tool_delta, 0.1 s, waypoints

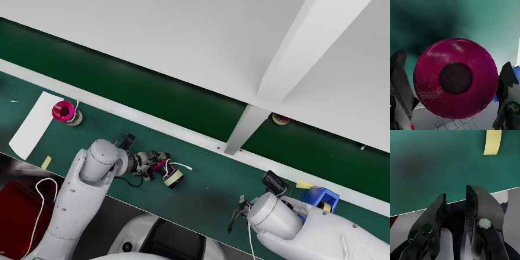R 162 790 -40, -2 100 2, 76 3 -65, 18. L -121 873 118, 57 82 7, 64 -50 59, 81. Camera 919, 0 96 27, 100 0 0

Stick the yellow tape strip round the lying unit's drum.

R503518529499500499504 L500500500500500501460
